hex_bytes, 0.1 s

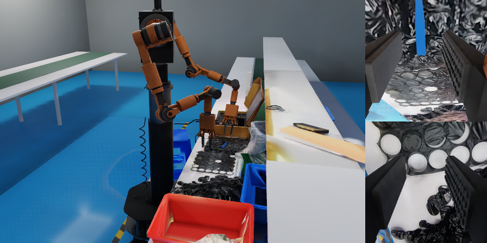R 137 762 1683, -1 100 0, 92 0 -39, 34. L 309 820 2037, -19 87 -46, 92 0 -39, 34. Base. Camera 909, 0 34 94, 100 0 0

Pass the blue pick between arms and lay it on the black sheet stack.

80080080080080080085182881078E7EC80C802841800800800
